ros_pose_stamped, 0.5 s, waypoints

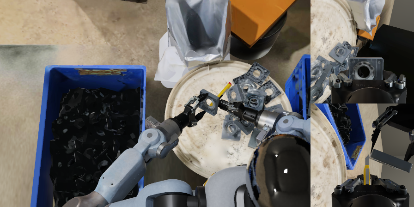R 451 20 188, 49 81 -33, 22 25 94, 16. L 431 64 234, 64 -68 -37, 48 -2 88, 80. Camera -153 253 1718, 36 0 -93, 0 -100 0
right_pose: {position: {x: 0.4508, y: 0.0203, z: 0.1882}, orientation: {x: 0.239, y: 0.778, z: 0.564, w: 0.139}}
right_gripper: {position: 0.0158}
left_pose: {position: {x: 0.4306, y: 0.0641, z: 0.2342}, orientation: {x: 0.705, y: 0.431, z: 0.114, w: 0.551}}
left_gripper: {position: 0.0804}

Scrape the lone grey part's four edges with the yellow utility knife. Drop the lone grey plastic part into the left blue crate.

right_pose: {position: {x: 0.4406, y: 0.0088, z: 0.1976}, orientation: {x: 0.237, y: 0.777, z: 0.567, w: 0.138}}
right_gripper: {position: 0.0000}
left_pose: {position: {x: 0.4295, y: 0.0636, z: 0.2326}, orientation: {x: 0.707, y: 0.432, z: 0.113, w: 0.549}}
left_gripper: {position: 0.0400}
